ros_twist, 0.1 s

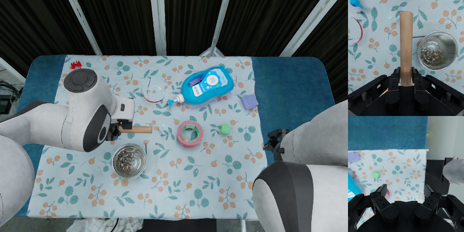R 329 -256 304, -1 -2 -100, -100 1 1, 85. L 472 192 134, 1 1 -100, -100 -2 -1, 25. Camera 241 -16 844, 37 1 -93, 4 -100 0

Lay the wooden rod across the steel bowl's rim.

right_twist: {linear: {x: 0.000, y: 0.000, z: 0.000}, angular: {x: 0.00, y: 0.00, z: 0.00}}
right_gripper: {position: 0.085}
left_twist: {linear: {x: -0.151, y: -0.074, z: -0.024}, angular: {x: 0.00, y: 0.03, z: -0.01}}
left_gripper: {position: 0.000}
